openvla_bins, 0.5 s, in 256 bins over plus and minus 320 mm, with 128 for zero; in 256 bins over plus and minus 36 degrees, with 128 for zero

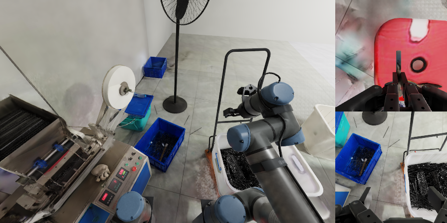R 348 26 716, 2 27 96, 100 4 -4, 87. L 326 999 704, 1 69 72, 95 -24 22, 7. Camera 1648, -1 -70 -72

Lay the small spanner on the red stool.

128 128 128 128 128 128 255 128 147 149 128 128 128 0
